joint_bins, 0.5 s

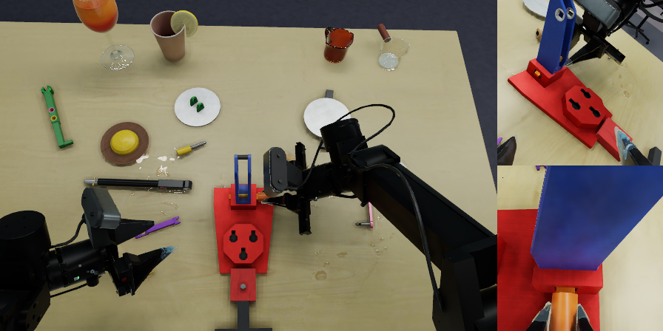R joints 16 129 92 -32 -48 -65, 429 -50 26, 1 79 -61, 100 -2 -1, 16. L joints -3 85 36 13 56 4, 327 133 115, 39 -86 -34, -74 -51 44, 68. Camera 158 -11 746, 42 0 -91, -1 -100 0

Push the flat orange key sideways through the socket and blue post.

128 127 125 132 128 130 0 128 128 128 128 128 128 202
